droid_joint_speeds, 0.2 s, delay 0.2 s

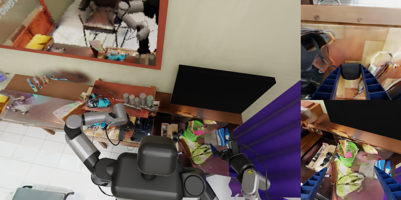R joints 62 -47 -69 -129 57 -57 45, 240 -422 343, 76 29 -59, 35 -94 -1, 102. L joints -88 73 -86 -118 -91 -71 24, 336 198 180, 3 0 -100, -2 100 0, 41. Camera -85 1 1368, 50 3 -86, 9 -100 2

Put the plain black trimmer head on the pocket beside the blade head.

[0.00, 0.00, 0.00, 0.00, 0.00, 0.00, 0.00, 0.00, -0.37, -0.41, 0.19, -0.07, 0.21, -0.23, -0.54, 1.00]
